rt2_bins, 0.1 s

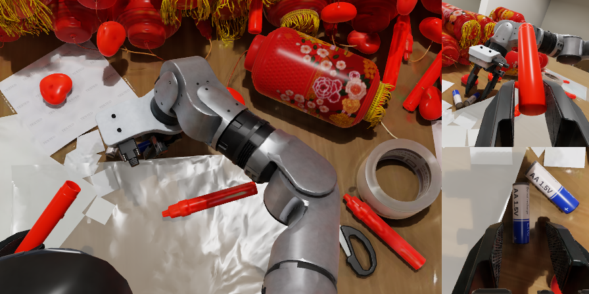R 309 -25 13, -6 45 -89, 97 23 5, 35. L 166 103 151, 49 -86 16, -85 -43 32, 20. Camera 42 -97 751, 31 -5 -95, -18 -98 -1

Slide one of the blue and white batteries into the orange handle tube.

0 128 128 128 128 128 128 255 128 128 128 128 128 128 255
